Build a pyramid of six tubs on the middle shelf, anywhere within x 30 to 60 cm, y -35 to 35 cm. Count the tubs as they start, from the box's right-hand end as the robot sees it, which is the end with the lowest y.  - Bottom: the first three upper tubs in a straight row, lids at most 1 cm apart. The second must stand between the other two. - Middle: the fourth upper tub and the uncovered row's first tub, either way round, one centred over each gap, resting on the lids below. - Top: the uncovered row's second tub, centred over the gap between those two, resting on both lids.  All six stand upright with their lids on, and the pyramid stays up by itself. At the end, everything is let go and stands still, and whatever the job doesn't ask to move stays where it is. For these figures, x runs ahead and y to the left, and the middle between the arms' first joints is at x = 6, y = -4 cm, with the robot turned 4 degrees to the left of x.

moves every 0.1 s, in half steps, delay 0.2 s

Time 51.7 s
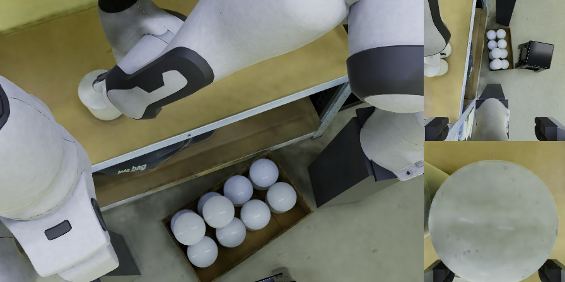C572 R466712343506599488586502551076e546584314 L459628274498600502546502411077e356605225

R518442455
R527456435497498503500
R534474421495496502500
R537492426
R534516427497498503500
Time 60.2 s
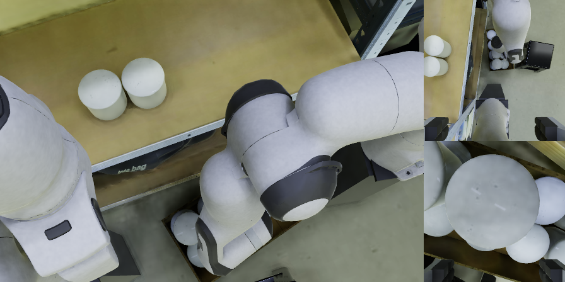C572 R514805286515598489560500580078e523651295 L459628274498600502546502411077e356605225

R495540496
R495536496e506538496
R492530499e505530498
R486526504
R482522509
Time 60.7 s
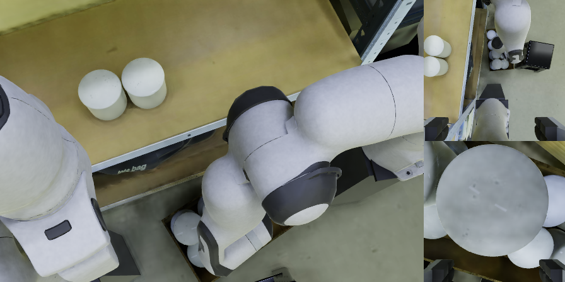C572 R515809286515598490559500581078e523654294 L459628274498600502546502411077e356605225

R480520510
R483518507
R483518505
R484516503
R487516502
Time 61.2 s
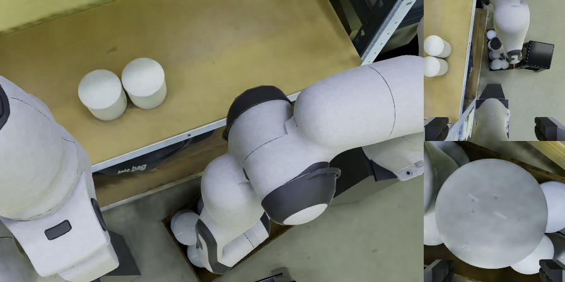C572 R512809288514599490560500580078e523655295 L459628274498600502546502411077e356605225

R487514502
R489514500
R492514499
R494514498
R494514498
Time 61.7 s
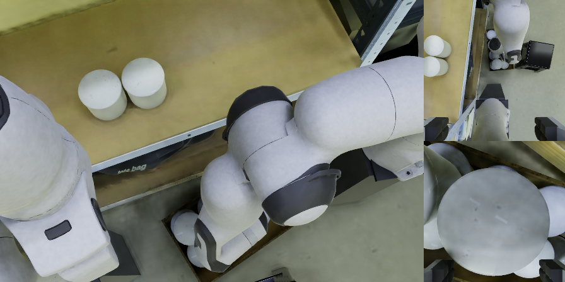C572 R511809289514599490560500580078e523655294 L459628274498600502546502411077e356605225

R497514497
R499512497
R500512500
R502508501
R499504502
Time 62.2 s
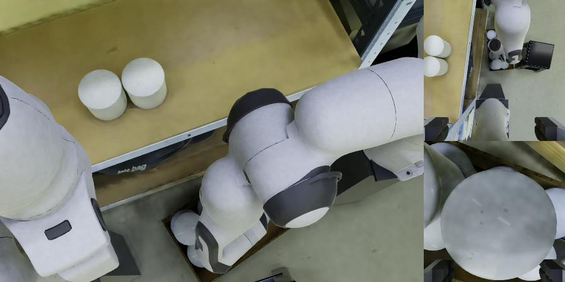C572 R510810288514599490558500581078e524656294 L459628274498600502546502411077e356605225

hold
hold
hold
hold
hold
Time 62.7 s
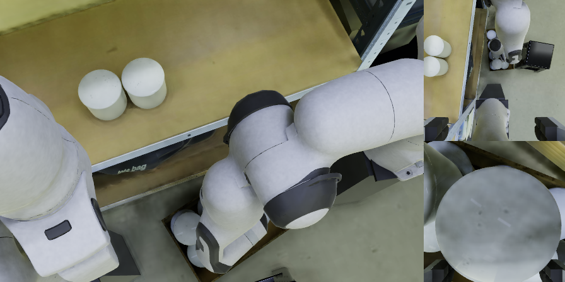C572 R510811289514599491558500581078e524657293 L459628274498600502546502411077e356605225

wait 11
R499498502
R499498504
R498498506
R498498506
R498498506
R501498504
hold
hold
hold
hold
hold
R500500500500498500483
R500500500500498500483
R500500500500500500485
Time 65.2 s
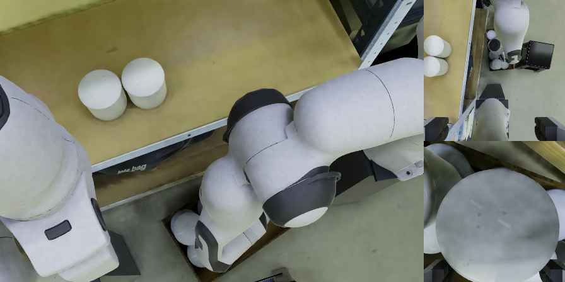C572 R510811289513599491559500581077e524656294 L459628274498600502546502411077e356605225

R500500500500500500485
R500500500500500500485
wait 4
R502488501
R502476501
R505452504
R507432505
R508404507
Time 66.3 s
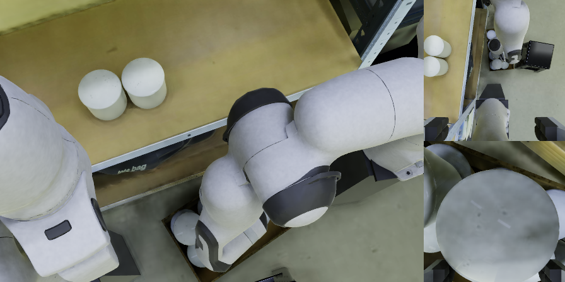C572 R510810290514599491558499581076e523655294 L459628274498600502546502411077e356605225

R512382508
R508358513
R507340517501502498490
R491334526505502498490
R480332531506502496490
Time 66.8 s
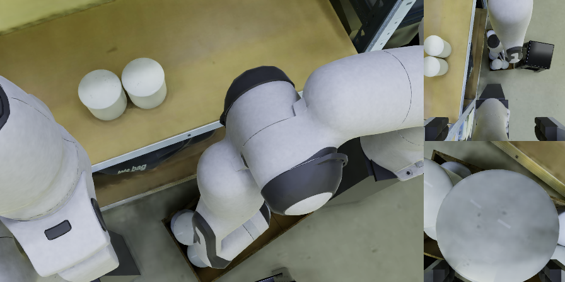C572 R510794292513599492558499582076e523640296 L459628274498600502546502411077e356605225

R466336530508502494490
R460340524510504495490
R461342514510506497490
R466344507509508499490
R473342497506510500490
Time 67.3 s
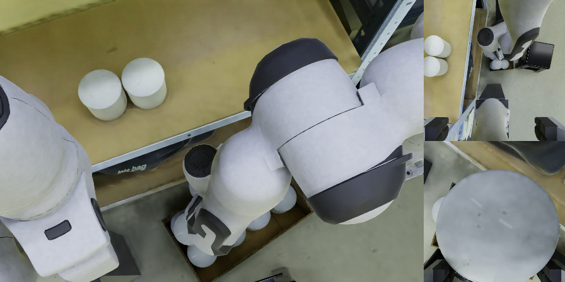C572 R501767300512599497556495582076e532614290 L459628274498600502546502411077e356605225

R478340490504510501490
R485338484501512503490
R488338479501512504490
R493336478499512504490
R495336479497512501490e609392564
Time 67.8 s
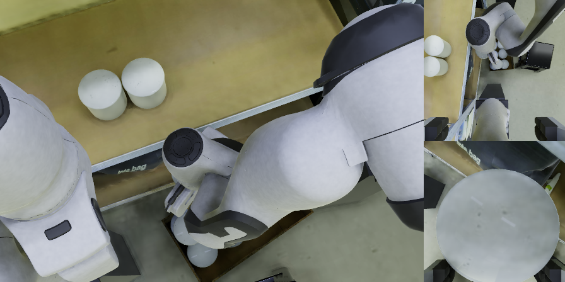C572 R493739302509600502559493580076e548593287 L459628274498600502546502411077e356605225

R494338487492516497490e601400587
R492340499489518494490
R492374529486520486490
R494410553483520481490
R492442569482520479490
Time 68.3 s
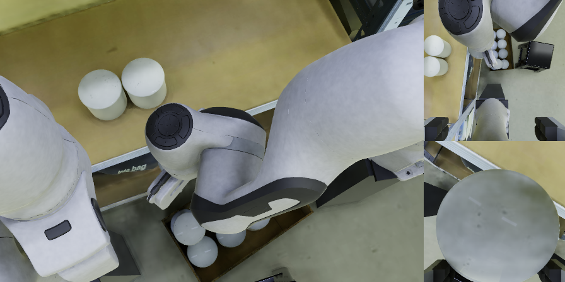C572 R489711302509600501564494577076e564576297 L459628274498600502546502411077e356605225

R493466580487520483490
R493478587489518488490
R494484587490518492490
R494486557493512495490
R495486556493512502490
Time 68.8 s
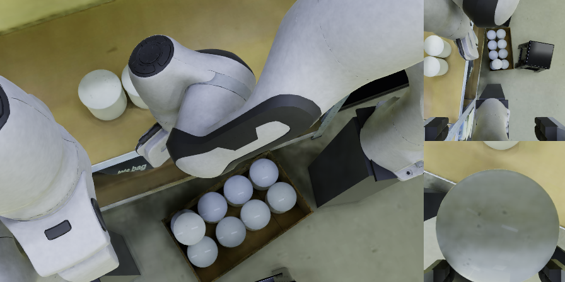C572 R490702317518598490573494568076e567572308 L459628274498600502546502411077e356605225

R498484559494514504490
R504482572494518506490
R503484556494514506490
R503488563495514509490
R502490566496514511490
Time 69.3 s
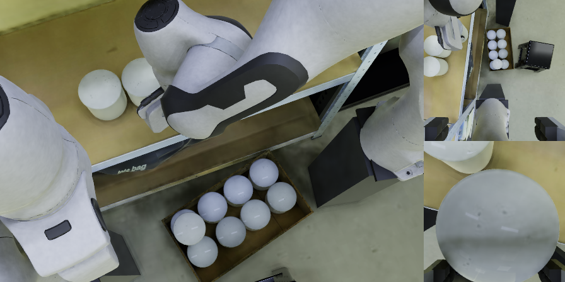C572 R492701331517598488579494561076e567571312 L459628274498600502546502411077e356605225

R501494570498516512490
R496496552498512512490
R489504543498510512490
R482510534499508510490
R479514531499506508490
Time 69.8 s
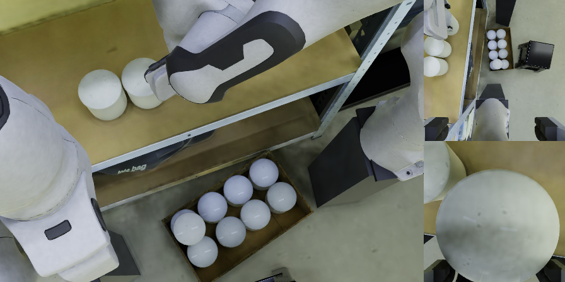C572 R494701344513598486584497554076e568570317 L459628274498600502546502411077e356605225

R478518532502504507490
R475518527502504505490
R472520520504502506490
R468520512504502506490e461520484
R467522509
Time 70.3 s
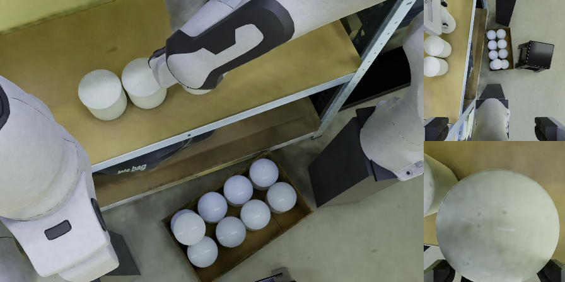C572 R495702350509598483586500550076e566571317 L459628274498600502546502411077e356605225

R465522509
R466522511
R467518509
R469514508
R470510506
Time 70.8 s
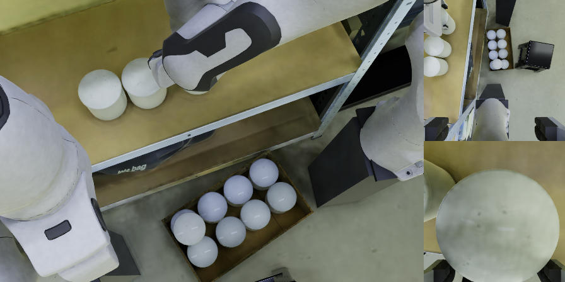C572 R494705351508598484587501550076e563573316 L459628274498600502546502411077e356605225

R471506504
R471504504
R471504504
R477504505
R484504503
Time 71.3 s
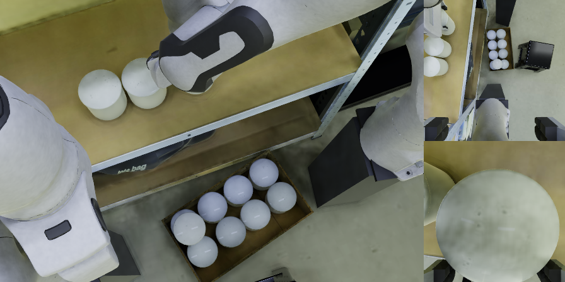C572 R492706351508598484587501550076e561574316 L459628274498600502546502411077e356605225

R493504502
hold
hold
hold
R503496499
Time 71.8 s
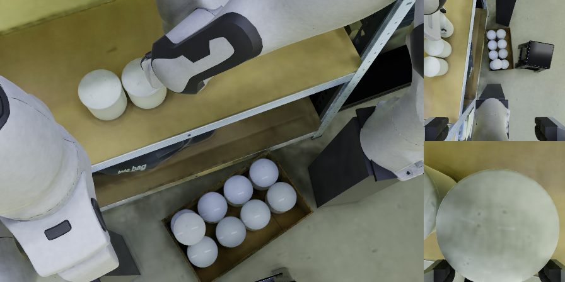C572 R490707352507599485587501550076e558575314 L459628274498600502546502411077e356605225

R503496499
R503496499
R503496499
R503496499
R503496499
R503496499
R503496499
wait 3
R504500499
R504502499
hold
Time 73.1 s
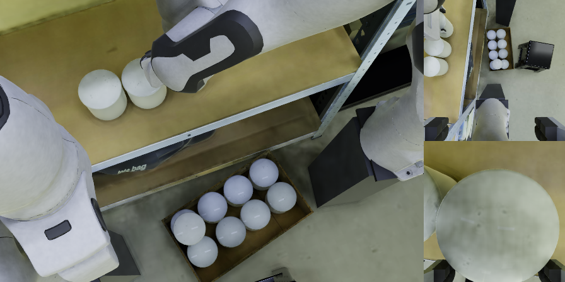C572 R489707352506599485587502550075e559575314 L459628274498600502546502411077e356605225

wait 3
R496504499
R492510497
R492510497
R491516495
R489522494
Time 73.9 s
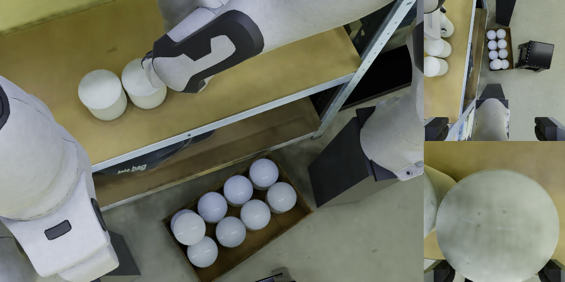C572 R490707351507599485587502550075e559575314 L459628274498600502546502411077e356605225

R489522496
R489524500
R489526502
R489524502
R489524502
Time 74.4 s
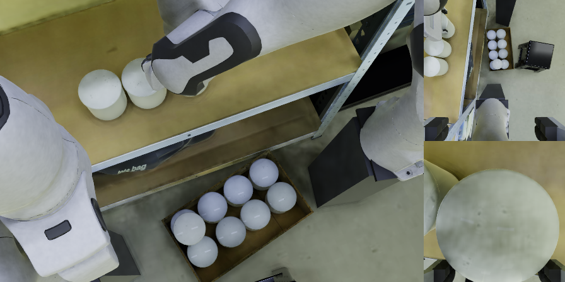C572 R490708350506598484586503550075e558575314 L459628274498600502546502411077e356605225

R488520504
R488518504
R486514504
R486514504
R487514502
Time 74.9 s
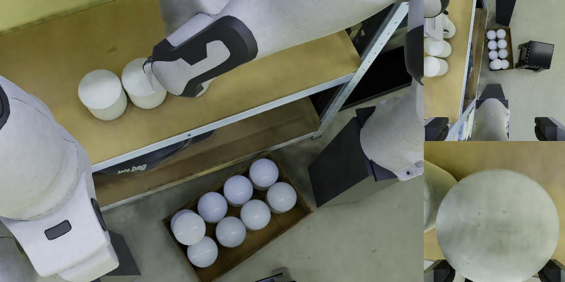C572 R490710350507599484586502550075e557576314 L459628274498600502546502411077e356605225

R487514502
R487512502
R490510503
R492506504
R497502503
hold
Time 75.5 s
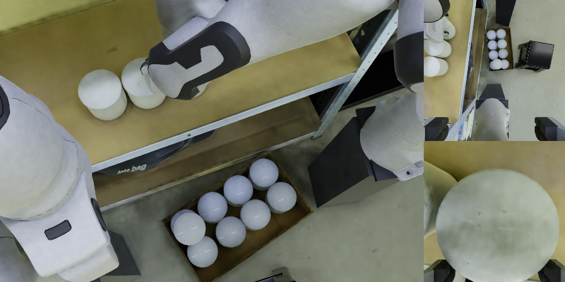C572 R489711351507599485587502550075e555578313 L459628274498600502546502411077e356605225

hold
R503500497
R503500497
R503500497
R505500498
R503500497
R503500497
R503500497
R505500498
R505500498
R505500498
R505500498
R503500497
R503500497
R503500497498500499514
R503498497
R503500497
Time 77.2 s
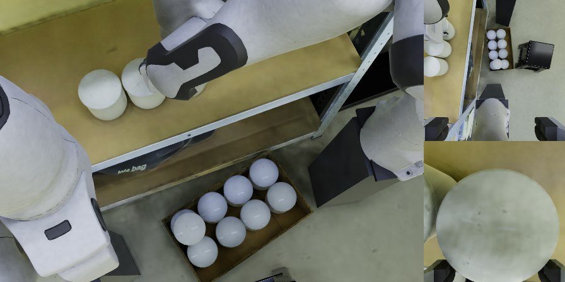C572 R488711351507599485587502550075e554578312 L459628274498600502546502411077e356605225

hold
R502488494
R502476488
R506460470504500501500
R512446453508500503500
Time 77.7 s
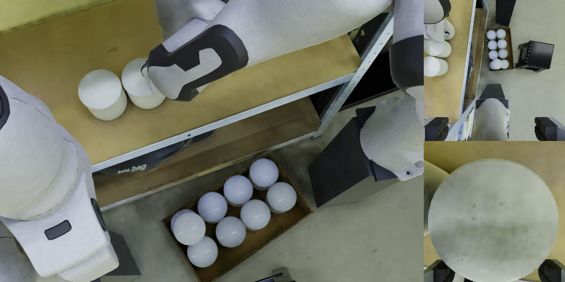C572 R489712350508599485587501550076e555578312 L459628274498600502546502411077e356605225

R516460431514498503500
R516482414521498505500
R516500419523498506500
R514524424527498507500
R510538431529498508500
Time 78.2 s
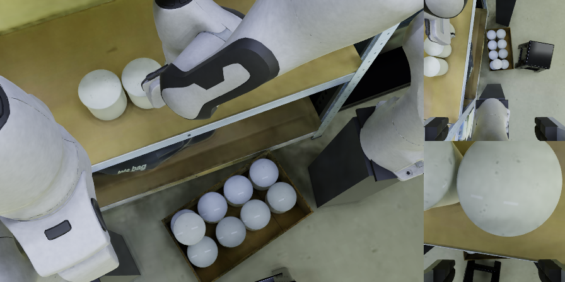C572 R491708340508599489585499552076e561574311 L459628274498600502546502411077e356605225

R504548434531498509500
R500540453525500507500
R495550456526500509500
R491556454526500511500
R489566447527498514500
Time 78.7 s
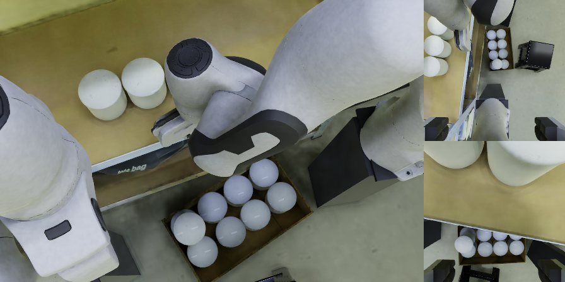C572 R494714326505600501584495554076e562576302 L459628274498600502546502411077e356605225

R489556458524498511500
R487564459521498512483
R481570459516498514483
R474578455515498516491
R472564467512498513510
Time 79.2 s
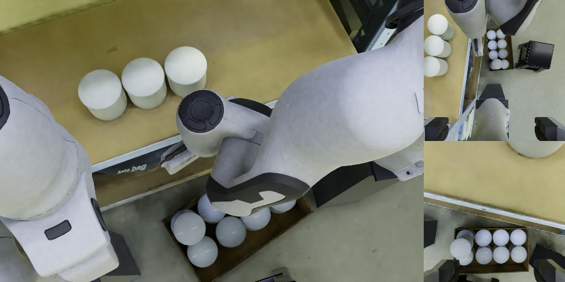C572 R496724316502599511583493556058e558582292 L459628274498600502546502411077e356605225

R468572472507500511500
R465578473502502511500
R462588470499502510500
R463574478499500508500
R464578477494500504500e429564519
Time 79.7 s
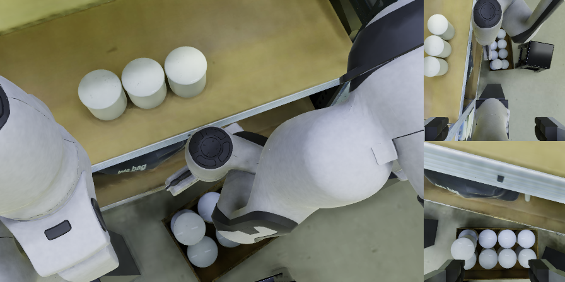C572 R496737309497599514582494556058e551591286 L459628274498600502546502411077e356605225

R464582470490502503500e426568529
R464590464488502504500
R465574473490502505500
R465578466490502503521
R468580459489502500521
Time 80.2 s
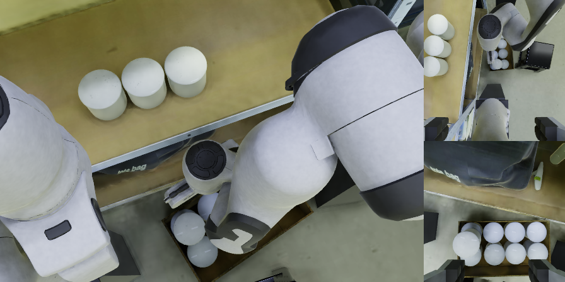C572 R495750303499600507583497555058e540601290 L459628274498600502546502411077e356605225

R467586448485502499513
R469572457489500500500
R470574453487500500500
R472574448488500498500
R472578435486500497500
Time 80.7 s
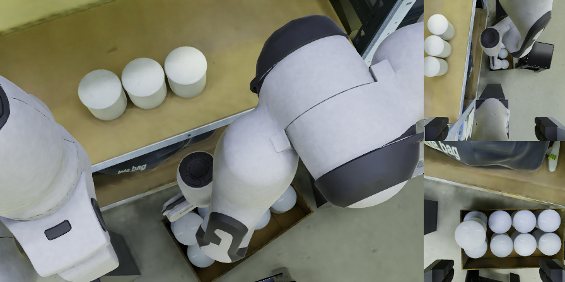C572 R494762295503600499584498554078e531610294 L459628274498600502546502411077e356605225

R474566446488500498500
R476570443489498496500
R476574441487498495500
R477578432487498493500
R477566445489498496500
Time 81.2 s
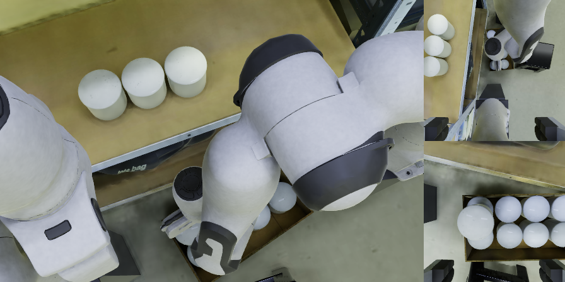C572 R493773285507599492584499555078e527620295 L459628274498600502546502411077e356605225

R477576451491498497500
R477584456492498497500
R477592456492498497500
R478578467494498498500
R477576475
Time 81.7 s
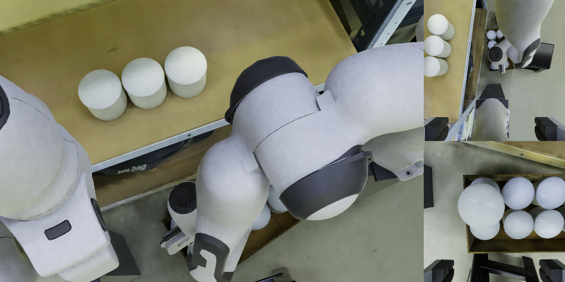C572 R493783276512598485583499555078e525631293 L459628274498600502546502411077e356605225

R477570481
R478564484
R479560486
R481550487
R481542489
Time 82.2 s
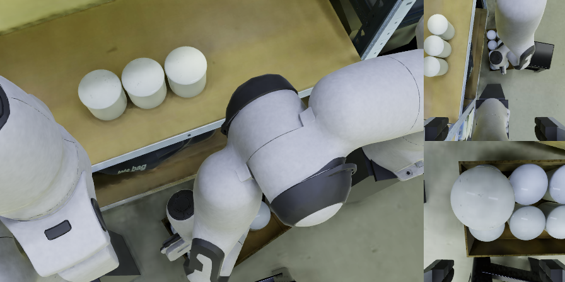C572 R493794272513598483584498555078e524641292 L459628274498600502546502411077e356605225

R480536491
R479534493
R481534493501496503500
R483534494
R482532496
